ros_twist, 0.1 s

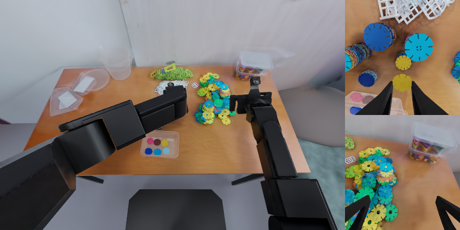R 605 -277 130, 85 -10 -52, -2 -99 17, 99. L 551 18 61, 9 1 -100, 14 -99 0, 28. Base. Camera 219 25 641, 50 0 -87, 0 -100 0

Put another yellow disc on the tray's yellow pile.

right_twist: {linear: {x: 0.000, y: 0.000, z: 0.000}, angular: {x: 0.00, y: 0.00, z: 0.00}}
right_gripper: {position: 0.099}
left_twist: {linear: {x: -0.096, y: 0.077, z: 0.071}, angular: {x: 0.07, y: -0.17, z: -0.36}}
left_gripper: {position: 0.027}
cmd_vel: {linear: {x: 0.000, y: 0.000}, angular: {z: 0.00}}
